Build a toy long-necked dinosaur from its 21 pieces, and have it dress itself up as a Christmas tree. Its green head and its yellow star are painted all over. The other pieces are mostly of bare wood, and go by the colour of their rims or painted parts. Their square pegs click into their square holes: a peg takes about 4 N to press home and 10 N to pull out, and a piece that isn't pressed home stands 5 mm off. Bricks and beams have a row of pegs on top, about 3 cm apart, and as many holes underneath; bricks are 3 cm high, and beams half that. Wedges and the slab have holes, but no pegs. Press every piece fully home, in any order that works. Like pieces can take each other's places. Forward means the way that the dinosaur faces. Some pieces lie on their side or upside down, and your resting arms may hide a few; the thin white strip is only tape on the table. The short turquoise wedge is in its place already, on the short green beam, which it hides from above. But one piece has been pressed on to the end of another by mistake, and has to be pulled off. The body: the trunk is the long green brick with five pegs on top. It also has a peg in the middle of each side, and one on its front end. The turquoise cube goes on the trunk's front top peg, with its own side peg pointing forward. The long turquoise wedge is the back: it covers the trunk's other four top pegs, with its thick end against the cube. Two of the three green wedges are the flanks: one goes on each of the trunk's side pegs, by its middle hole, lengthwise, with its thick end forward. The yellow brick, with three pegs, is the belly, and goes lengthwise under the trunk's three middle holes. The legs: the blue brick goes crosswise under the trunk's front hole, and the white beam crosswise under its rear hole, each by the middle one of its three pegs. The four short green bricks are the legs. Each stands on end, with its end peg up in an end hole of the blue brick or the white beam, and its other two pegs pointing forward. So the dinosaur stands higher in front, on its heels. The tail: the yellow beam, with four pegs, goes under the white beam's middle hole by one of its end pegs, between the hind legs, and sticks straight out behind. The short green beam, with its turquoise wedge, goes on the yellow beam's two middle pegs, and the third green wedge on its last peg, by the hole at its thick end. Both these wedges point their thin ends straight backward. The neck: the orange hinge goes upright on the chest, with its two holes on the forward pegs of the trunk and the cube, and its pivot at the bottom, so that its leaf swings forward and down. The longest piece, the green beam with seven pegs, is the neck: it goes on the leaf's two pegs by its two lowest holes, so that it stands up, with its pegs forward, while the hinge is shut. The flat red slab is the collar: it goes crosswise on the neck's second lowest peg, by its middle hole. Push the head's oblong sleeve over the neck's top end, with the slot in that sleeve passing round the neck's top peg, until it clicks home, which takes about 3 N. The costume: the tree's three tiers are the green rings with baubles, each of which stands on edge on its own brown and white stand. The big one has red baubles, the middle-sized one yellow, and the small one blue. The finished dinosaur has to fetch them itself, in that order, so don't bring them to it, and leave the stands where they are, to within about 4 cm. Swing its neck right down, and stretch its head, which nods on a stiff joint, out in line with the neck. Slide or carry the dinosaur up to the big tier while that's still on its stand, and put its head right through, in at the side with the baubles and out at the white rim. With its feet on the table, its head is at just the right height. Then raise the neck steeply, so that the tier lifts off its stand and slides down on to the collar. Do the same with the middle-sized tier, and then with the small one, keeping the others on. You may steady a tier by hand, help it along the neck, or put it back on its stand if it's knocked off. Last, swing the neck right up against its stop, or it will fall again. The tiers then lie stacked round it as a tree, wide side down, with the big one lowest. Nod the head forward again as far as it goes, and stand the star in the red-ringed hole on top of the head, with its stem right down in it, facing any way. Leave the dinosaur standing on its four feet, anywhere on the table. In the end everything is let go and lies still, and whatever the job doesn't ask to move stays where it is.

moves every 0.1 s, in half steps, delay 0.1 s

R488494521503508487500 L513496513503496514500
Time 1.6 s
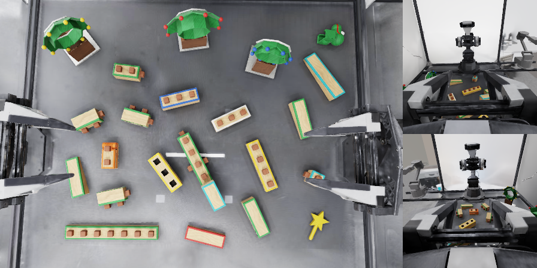C585 R538597251400496501501500600058 L459598253600494498498500400057

R474492542506516472500 L526490527506490529500
R471478555504520464500 L531478540508486537500
R475472557504522464500 L529474547507486540500
R485470552504518462500 L520472547507488540500
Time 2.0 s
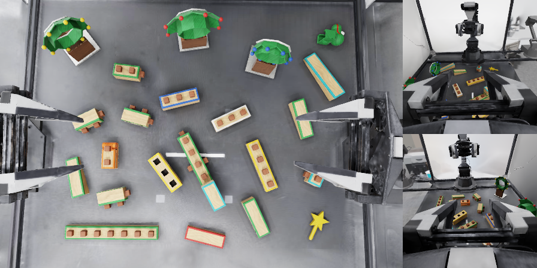C585 R534598258401514509509496600058 L463598256599512503502503400057

R491470553504518462500 L514470544503490540500
R500468549504516460500 L503470542500490539500
R508466545501514459500 L496468540502492538500
R518464537499510459500 L485466536503494540500
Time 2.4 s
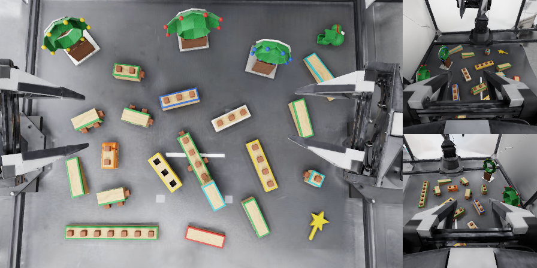C585 R532596267410539519517491598058 L464595263592538509507506400057

R526464533497508460500 L477466536501494541500
R535462527493504460500 L468462532499496541500
R540460522491504459500 L463462529499498541500
R548456514491500461500 L454460524496500540500
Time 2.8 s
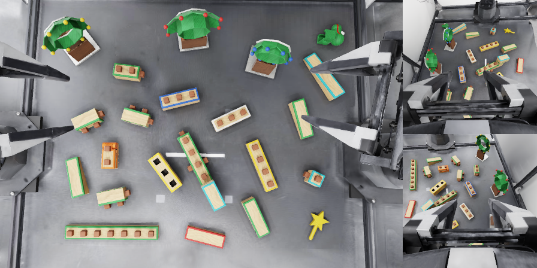C585 R537593273425562522518488598058 L459592269578561511507508401057

R553454507491498461500 L447456520496500540500
R561452499490496461500 L438454518494500540500
R566448494487494460500 L433452511494502540500
R569448489488492464500 L432456507494504536500
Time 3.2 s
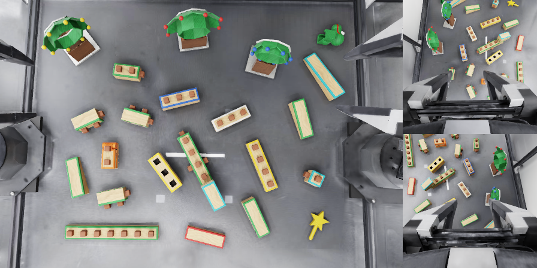C585 R546587275444581516513489599058 L449586272559580508504507400057

R564454486487490470500 L437458502493504532500
R554460486491492475500 L447462501493502524500
R544468486492494481500 L455468500494502520500
R536470488493494487500 L463472498497502515500
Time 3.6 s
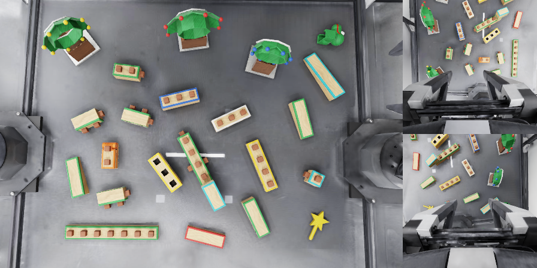C585 R557581273462592507506495600058 L438580272541591503501502400057

R530476489494496489500 L469476497498504511500
R525478491496496493500 L475478499497502507500
R521480491499496494500 L480480500499502504500
R519482494499496496500 L482484500499500504500
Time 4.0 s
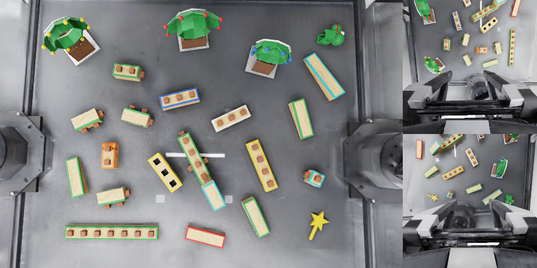C585 R561578272468595503503498600058 L433577272534594500500501400057

R519484492497496497500 L484484500499502504500
R519484492497496497500 L484484500499502504500
R517484492497498497500 L484484501499500504500
R511486494 L490488500
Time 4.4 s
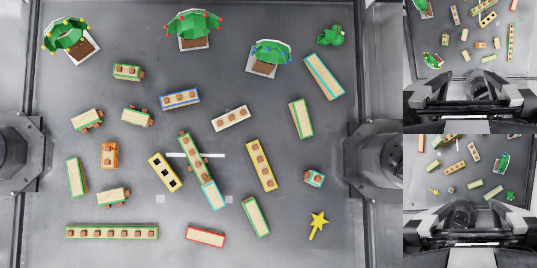C585 R564577271471596501501500600058 L431576271531595499499499400057

R507490496 L494490499
R503492497 L498492500
R502494498 L498492500
R501492496 L498492500
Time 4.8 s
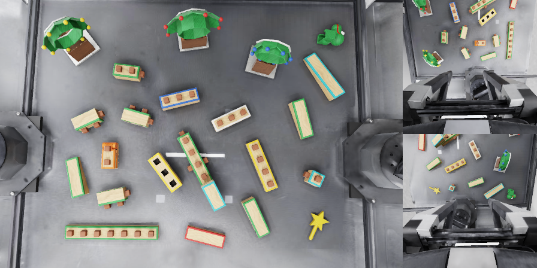C585 R564577271472596500501500600058 L430576271529596499499499400057

R503492495 L498492500
R503494497 L498494500
R503496497 L500496500
hold
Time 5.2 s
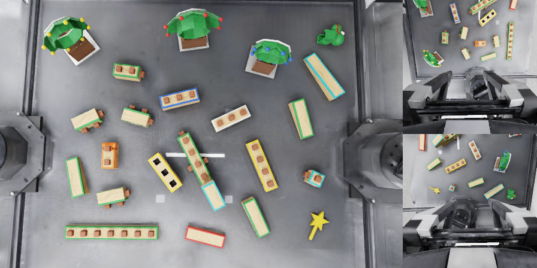C585 R564576271471596500501500600058 L430575271530595499499499400057

hold
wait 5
R482522494497506495493 L493480479500502500493
R465542489494514489493 L487462458500502502493
R451562484490518484495 L481448443502502502495
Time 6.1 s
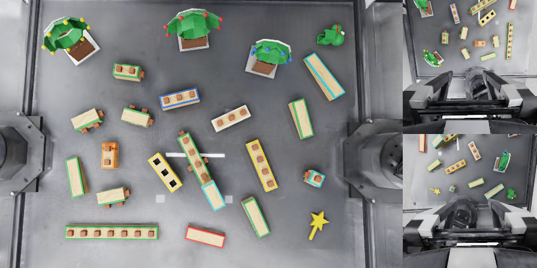C585 R563577270472596500505501600052 L429572269530595499499499400051

R463550490493512485500 L487464458
R463554490493514485500 L502476463503510503500
R457562489492520481500 L516484460501514506500
R450570486490520482500 L524488450502520508500
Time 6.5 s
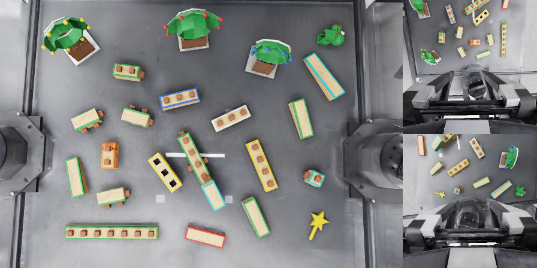C585 R556586268480598498516506599051 L428566261529596499494501400050

R447572483489520480500 L540504457504524507500
R448572485489522480500 L552522468506526509500
R450572484491520479500 L560530473506526509500
R450570484492520481500 L560538475506526509500
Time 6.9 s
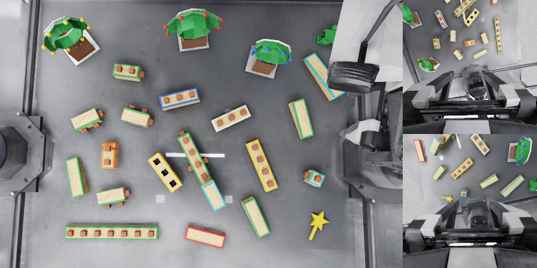C585 R546597265490599493529510595051 L436568254524597497478502402050

R449570482490520482500 L560544475506528507500
R451570482490522482500 L558550475506528509500
R453570482490522482500 L556556474506528509500
R453570480490520482500 L555558472506528511500
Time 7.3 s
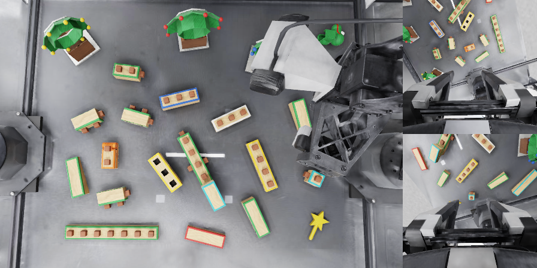C585 R537609263498599488543512589051 L447575251519598496461504408050

R455568481490520482500 L551558472506528509500
R453566482490520482500 L548562469506528509500
R451564482490522484500 L544562468506528509500
R451558480491520486500 L540560469506528509500
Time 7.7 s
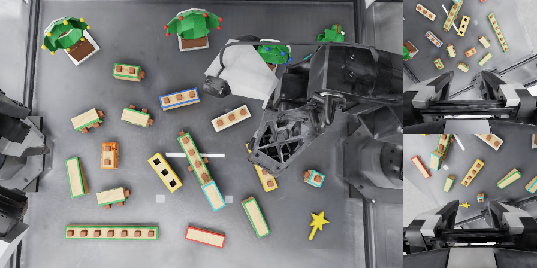C585 R529621260508598481556512582051 L457585246514599496446504416050

R451556480491520486500 L538564467506528509500
R448558479491522486500 L535566466506530509500
R450556478491520486500 L533566464506530509500
R449552481491520486500 L533566464504528507500
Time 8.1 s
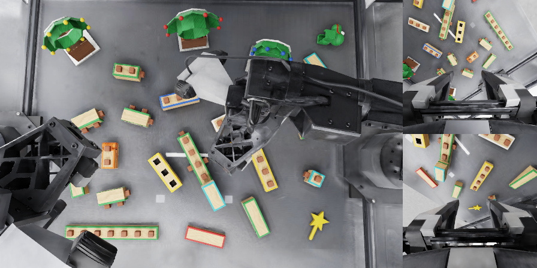C585 R520633257515595473568510573051 L464596241508600497432503427050

R447548481491520488500 L532566466504526507500
R444546479491522488500 L534568466504526507500
R462528484494514493500 L519546475503518503500
R464532483494512493500 L520544479503516503500
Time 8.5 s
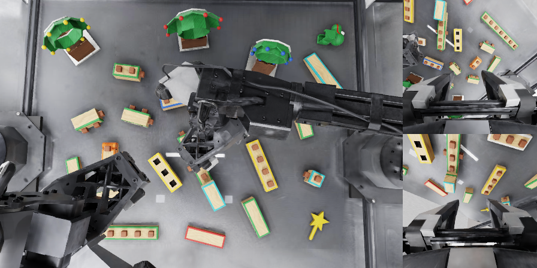C585 R513641255519593467576508564051 L471606236504600498422501437050

R461538482492516490500 L528552478503518503500
R455550479491520488500 L536562476503520505500
R468532484494514491500 L522544481503514503500
R476528485496510493500 L526542486502512502500
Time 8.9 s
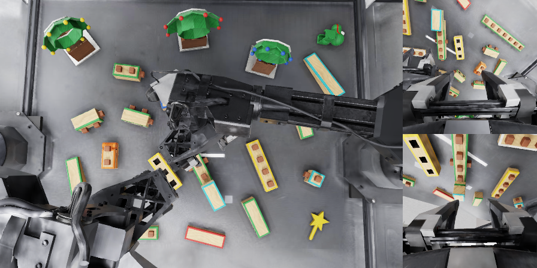C585 R506650253522589460583505556051 L477615233500600499416500445050

R476530483496512493500 L534544488502512500500
R475538479494512491500 L544554486502512502500
R482522483497508495500 L530532489502508500500
R490522482498506498500 L536526494501506496500
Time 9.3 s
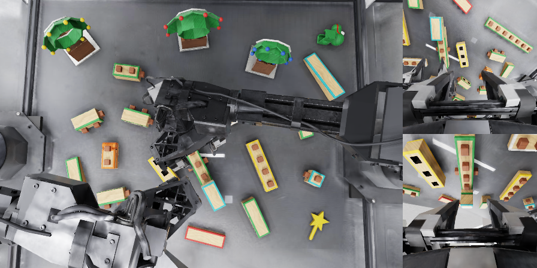C585 R502659251524586456587501549051 L484627231497600500413497451050

R495526477500506498500 L545532498501504496500
R500538473 L556540502
R507526478 L540522504
R507508484 L539522512
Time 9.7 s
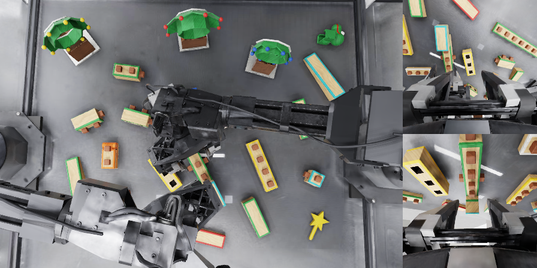C585 R500664248523586455588501547051 L491634230496600501412497453050

R507496492 L547528516
R505494495 L555540517
R505494497 L540522514
R507494496 L536522513
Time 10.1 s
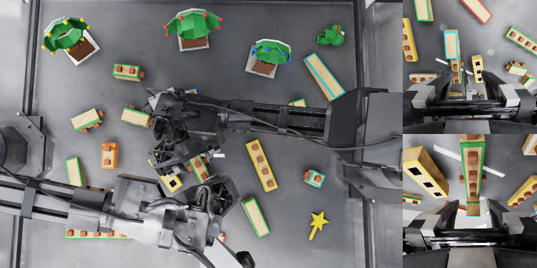C585 R501665247524586455588501547051 L499644232496600501412497453050

R505494497 L536520513499502494500
R501490496 L534528515
R500488498 L528512514499500494500
R500490498 L518508508499498494500
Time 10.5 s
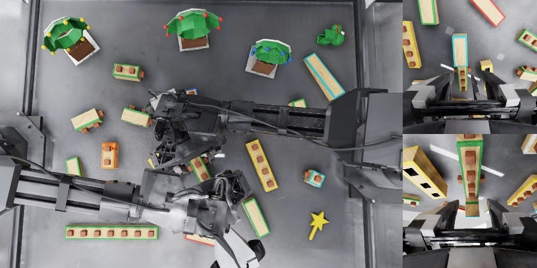C585 R501666247525586455588500547051 L505652234496600501411496454050

R500490500 L513504503501498494500
R498492500 L509504502499500494500
R498494500 L505500503
L501498506
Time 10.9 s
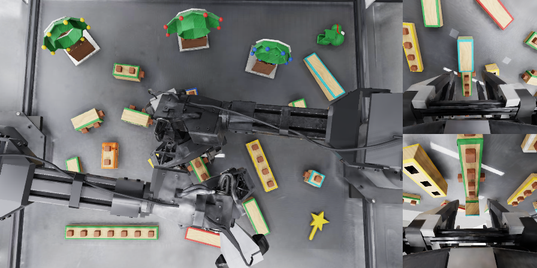C585 R501665247524586455588500547051 L507656234497600500411498454050

L499500504
L499502506
L499500504
L499496506
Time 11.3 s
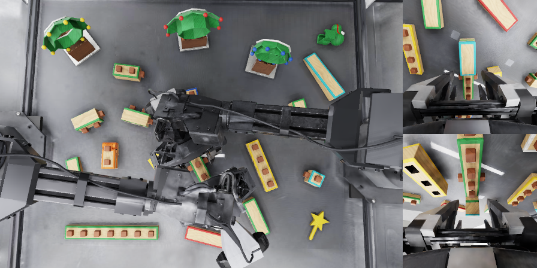C585 R501665247524586455588500547051 L507658234498600500411498454050

L497490505
L497486505
L497484503
L497484503
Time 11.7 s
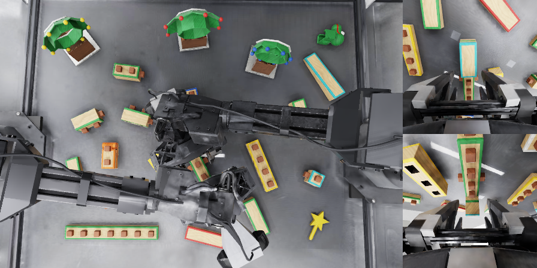C585 R501665247524586455588500547051 L508659234497600500411498454050

L498482502
L498482500
L500482500
L500486500
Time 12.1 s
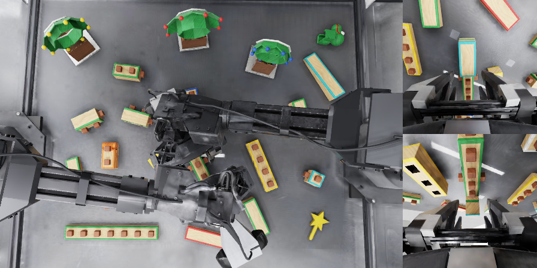C585 R501665247524586455588500547051 L507659235497600500411498454050

L500490502
L500494500
hold
hold
